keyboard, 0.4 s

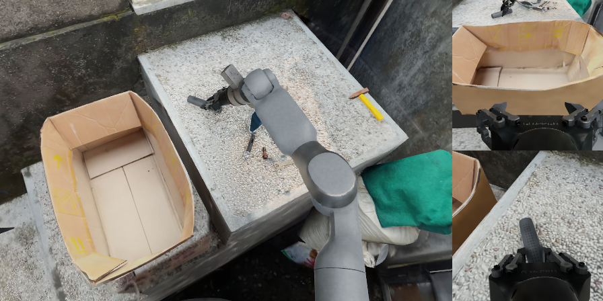R -16 853 641, -53 77 35, 55 1 84, 27. L -502 784 221, 69 64 33, 43 0 -90, 101. Camera 1103, 7 88 47, 100 -7 0

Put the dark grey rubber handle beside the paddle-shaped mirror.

R> d37 r28 s26 e19 x27
